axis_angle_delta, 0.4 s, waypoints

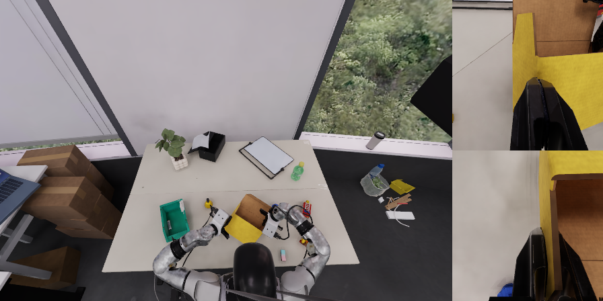R 269 -92 110, -5 33 -94, 44 85 28, 2. L 271 69 185, 62 -60 -51, -69 -72 0, 0. Camera -57 70 1039, 65 3 -76, 3 -100 -1

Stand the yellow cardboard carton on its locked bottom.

right position: 4.0 -0.3 1.0; rotation: -0.55 -0.67 0.50 19.1; gripper: 0.0
left rotation: -0.44 0.32 0.84 0.6
